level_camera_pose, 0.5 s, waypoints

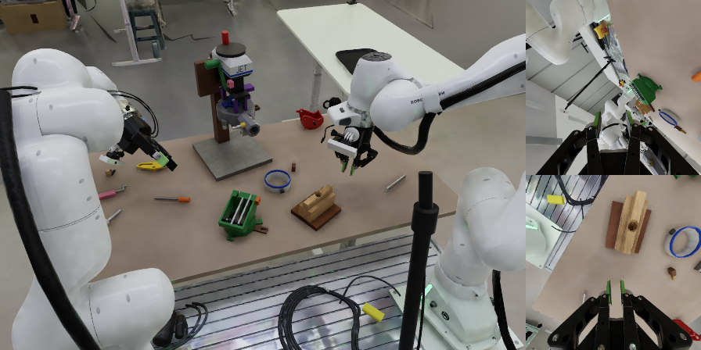R 253 728 849, -5 100 -3, -84 -3 54, 21. L -245 635 759, 71 33 -62, 17 77 61, 53. Camera 834, 0 66 75, 100 0 0
R563682462495600497416497554021 L439659440571533438517577561053

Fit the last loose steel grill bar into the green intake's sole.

R606694477483598487435499576021 L431657435558547433529565570053
